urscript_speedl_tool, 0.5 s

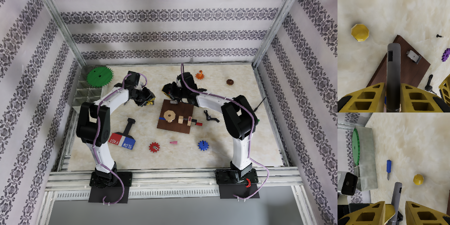R -29 825 608, -75 51 43, 53 85 -9, 19. L -100 856 576, 54 79 30, 69 -62 37, 13. Camera 957, -1 87 50, 100 1 0

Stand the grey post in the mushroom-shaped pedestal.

speedl(in_tool([-0.061, -0.035, 0.046, -0.02, -0.22, 0.22]), a=5) # right
rq_move(206) # right
speedl(in_tool([0.054, -0.027, -0.011, -0.02, 0.08, -0.31]), a=5) # left
rq_move(255) # left
